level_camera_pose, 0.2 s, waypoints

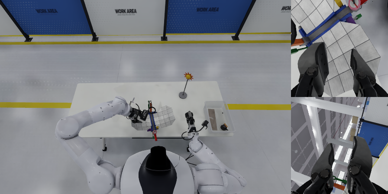R 305 1095 571, -8 -32 94, 9 94 33, 27. L -52 1041 491, 59 81 -3, -38 24 -89, 33. Camera 1335, -2 84 55, 100 3 0
R576774393492468594509594533027 L487760373559581497462524411033

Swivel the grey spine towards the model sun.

R582776392509473596505596527028 L489759365551586497449526418034
